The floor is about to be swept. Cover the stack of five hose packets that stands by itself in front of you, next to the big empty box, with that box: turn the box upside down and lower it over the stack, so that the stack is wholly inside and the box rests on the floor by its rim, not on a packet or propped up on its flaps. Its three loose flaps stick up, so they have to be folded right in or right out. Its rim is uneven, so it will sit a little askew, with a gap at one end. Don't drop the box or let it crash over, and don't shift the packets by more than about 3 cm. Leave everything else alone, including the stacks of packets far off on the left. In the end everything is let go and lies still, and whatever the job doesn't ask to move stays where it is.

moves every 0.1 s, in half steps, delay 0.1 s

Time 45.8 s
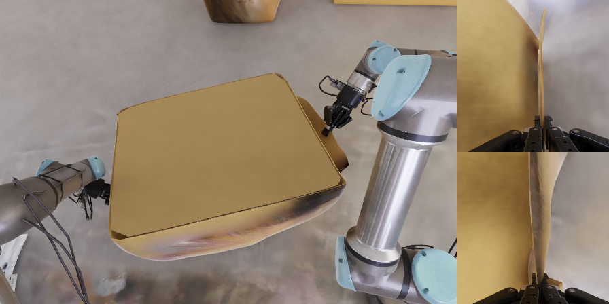C560 R556736392447563443572569508004 L382764347582553479443579479005

R500512500 L500508500
R500510500 L500508498
R500510500 L500508500
R500500500 L500500500
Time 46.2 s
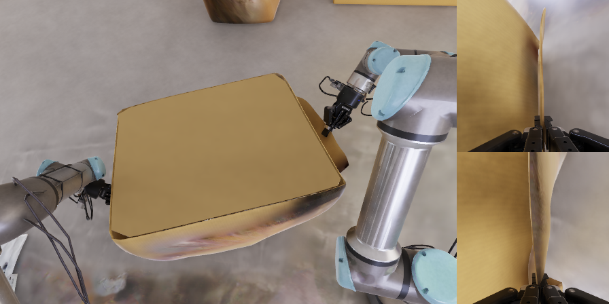C560 R556737392447563443572568508004 L382764347582554479443579479005

hold
hold
hold
hold
hold
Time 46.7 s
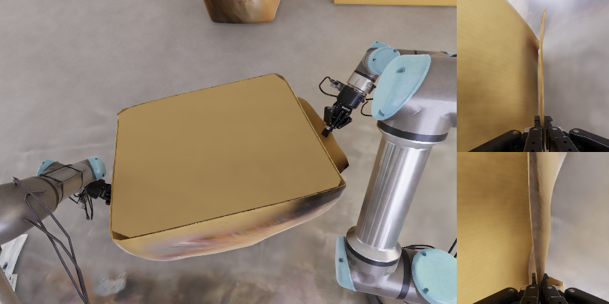C560 R557737392447563443572569508004 L382765347582553479443579479005

R500500502500500500529 L500500500500500500526
R500502502502500500529 L500500500500500500526
R500502502502500500529 L500500500500500500526
R500502502502500500529 L500500500500500500526
